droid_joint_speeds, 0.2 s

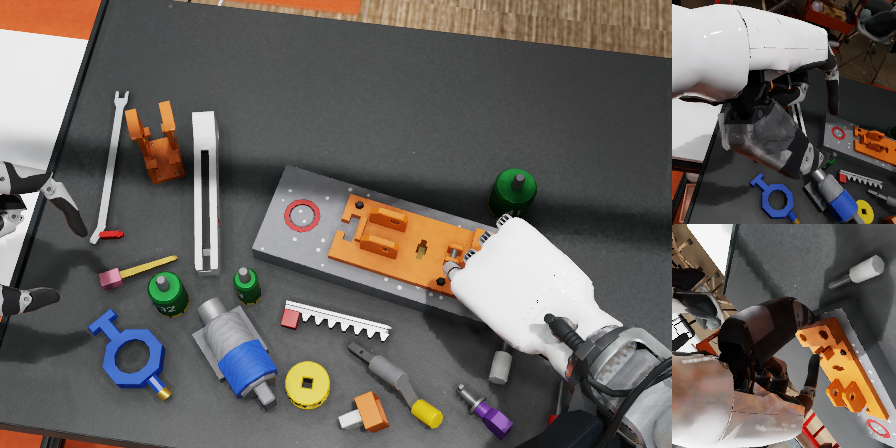R joints -63 -67 92 4 -38 2 -15, 347 -131 74, 34 -1 -94, 51 84 17, 37, tips 11 79 184, 0 131 183, -11 82 116, -28 85 117, -46 87 119. L joints -11 50 28 8 -9 -20 -68, 279 189 216, -2 -76 -65, -95 22 -23, 40, tips 6 -72 186, -4 -132 182, -16 -84 118, -33 -83 117, -51 -87 118. Camera 93 -33 765, 40 6 -91, 14 -99 0

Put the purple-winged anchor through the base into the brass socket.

[0.36, -0.19, -0.14, -0.39, 0.45, 0.43, -0.07, 0.66, 0.000, 0.000, 0.000, 0.000, -0.006, -0.001, 0.000, 0.000, 0.000, 0.000, 0.000, 0.000, 0.000, 0.000, 0.000, 0.00, 0.00, 0.00, 0.00, 0.00, 0.00, 0.00, 0.60, 0.000, 0.000, 0.000, 0.000, 0.000, 0.000, 0.000, 0.000, 0.000, 0.000, 0.000, 0.000, 0.000, 0.000, 0.000]
